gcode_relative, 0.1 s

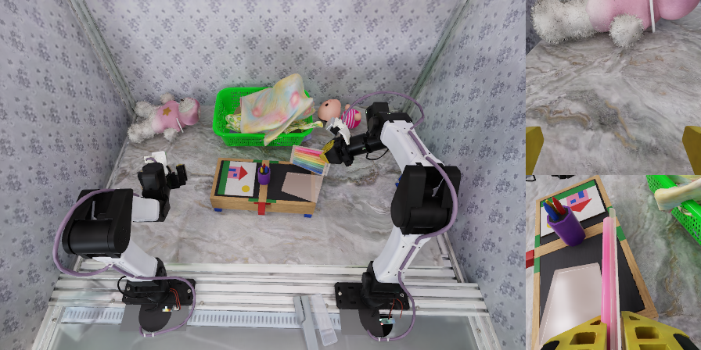R 370 -170 182, 12 81 -57, 93 -29 -22, 5. L 384 356 70, 87 24 -43, 25 -97 -4, 93. Camera -171 -8 869, 56 2 -83, 3 -100 -1

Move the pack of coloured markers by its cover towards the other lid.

T1 G91 G1 X-0.4 Y0.3 Z0.6 A0.0 B0.0 C0.0 S0.0
